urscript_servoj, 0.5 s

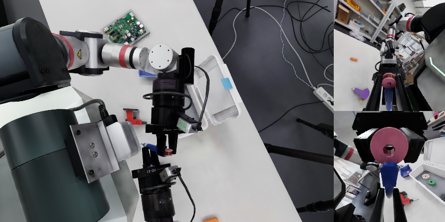R joints -22 -75 77 -133 -40 -23 -74, 121 -27 307, 23 97 -11, 75 -25 -62, 16. L joints -29 26 -21 -116 105 78 120, 171 -45 375, -42 -89 -15, -74 25 62, 27. Camera 182 -23 918, 6 14 -99, 91 -40 0
servoj([-0.3882, -1.3098, 1.3462, -2.3192, -0.6984, -0.4007, -1.2880]) # right
rq_move(209) # right
servoj([-0.5019, 0.4505, -0.3645, -2.0222, 1.8253, 1.3695, 2.0938]) # left
rq_move(176) # left

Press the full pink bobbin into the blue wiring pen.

servoj([-0.3882, -1.3097, 1.3462, -2.3192, -0.6984, -0.4021, -1.2879]) # right
rq_move(255) # right
servoj([-0.4825, 0.4574, -0.3690, -2.0238, 1.8229, 1.3753, 2.1128]) # left
rq_move(255) # left
